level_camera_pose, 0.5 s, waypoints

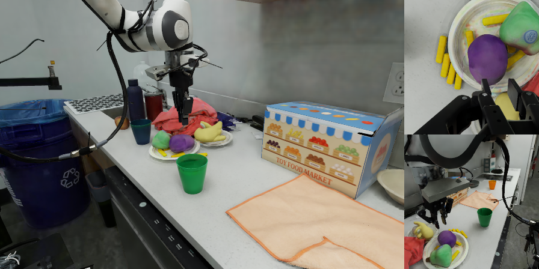R -67 233 718, 0 100 1, -40 0 92, 29. Camera 351, -1 37 93, 100 2 0
R483558429500600501460500592029

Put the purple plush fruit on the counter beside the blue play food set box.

R482563428500600500460500592081
